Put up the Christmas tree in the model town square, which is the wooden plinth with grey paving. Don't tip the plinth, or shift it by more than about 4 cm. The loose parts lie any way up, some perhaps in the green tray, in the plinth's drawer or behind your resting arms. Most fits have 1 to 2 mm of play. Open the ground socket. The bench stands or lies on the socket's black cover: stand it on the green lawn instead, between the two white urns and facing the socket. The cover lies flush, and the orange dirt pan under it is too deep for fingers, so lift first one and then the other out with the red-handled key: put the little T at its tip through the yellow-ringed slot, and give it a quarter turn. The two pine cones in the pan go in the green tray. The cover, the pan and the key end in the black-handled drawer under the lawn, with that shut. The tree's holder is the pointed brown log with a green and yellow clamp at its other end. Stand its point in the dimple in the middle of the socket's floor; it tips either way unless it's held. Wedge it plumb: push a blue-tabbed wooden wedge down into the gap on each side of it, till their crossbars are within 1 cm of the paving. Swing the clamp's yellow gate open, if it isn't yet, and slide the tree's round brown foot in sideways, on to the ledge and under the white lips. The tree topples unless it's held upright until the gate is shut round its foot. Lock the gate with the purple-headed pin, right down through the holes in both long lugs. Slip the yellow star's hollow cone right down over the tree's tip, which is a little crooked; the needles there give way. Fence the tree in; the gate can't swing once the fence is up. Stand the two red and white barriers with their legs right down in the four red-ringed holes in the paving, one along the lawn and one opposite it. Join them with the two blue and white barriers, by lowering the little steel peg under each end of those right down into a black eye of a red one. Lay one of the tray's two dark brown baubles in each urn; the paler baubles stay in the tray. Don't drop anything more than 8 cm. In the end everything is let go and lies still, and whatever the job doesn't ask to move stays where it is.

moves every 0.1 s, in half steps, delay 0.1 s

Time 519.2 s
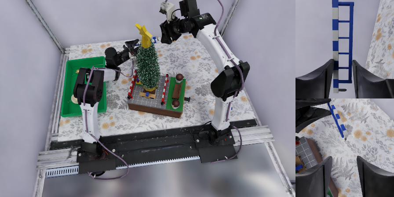C563 R516650415437560550561499579047 L487667426588486546526594479034

R502496500 L582470488543550529490
R502496500 L572482486531542524490
R502496500 L552496484518528516490
R500496498 L538500488509518511490
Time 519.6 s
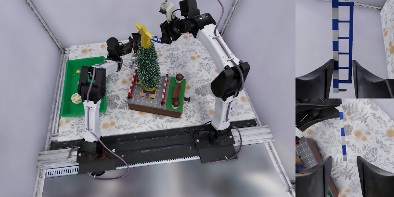C563 R516650415437560550561499579047 L496662426596489524512599495034

R500496498 L525504491503510506490
R500496498 L519502494500508504490
R502496498 L519498496500506504490
L516498498
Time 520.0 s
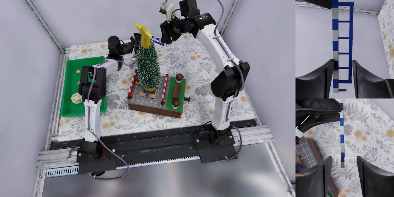C563 R516650415437560550561499579047 L497662426597491521510599496034

L514498500
L510500499
L506504499
L500504500
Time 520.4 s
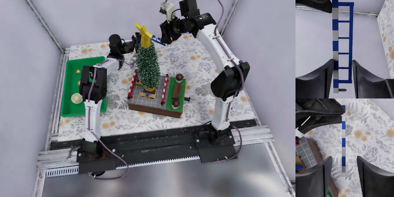C563 R516650415437560550561498579047 L499662425598492520509600496034

hold
hold
hold
R498506502
